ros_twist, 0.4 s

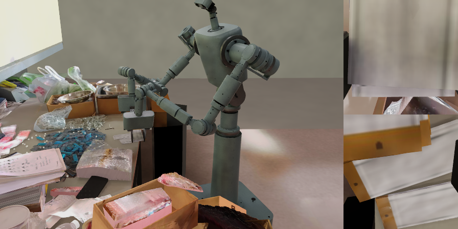R 515 -133 116, 0 1 -100, 97 -23 0, 69. L 521 8 89, -3 -34 -94, -100 9 0, 58. Base. Head -6 55. Camera 872 1602 821, -30 -89 -34, -95 32 0

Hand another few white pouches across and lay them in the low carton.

right_twist: {linear: {x: 0.053, y: -0.079, z: -0.030}, angular: {x: -0.01, y: -0.01, z: -0.89}}
right_gripper: {position: 0.068}
left_twist: {linear: {x: -0.075, y: 0.225, z: -0.005}, angular: {x: 0.00, y: 0.00, z: 0.00}}
left_gripper: {position: 0.045}
cmd_vel: {linear: {x: 0.000, y: 0.000}, angular: {z: 0.000}}
head: {pan: 0.00, tilt: 0.00}
